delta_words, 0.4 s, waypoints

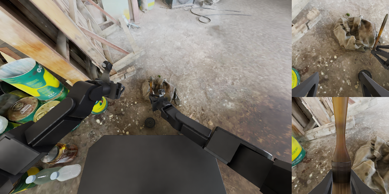R 38 538 316, -52 32 79, 85 18 49, 24. L -134 387 282, 33 71 63, 92 -9 -38, 59. Base. Camera 785, 0 86 50, 100 0 0

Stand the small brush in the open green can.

R left 16 up 17 near 4 tipaway 7 ccw 7 tipright 1 close 24 L right 44 up 17 away 6 tipnear 1 cw 12 tipright 2 open 1 B500500500
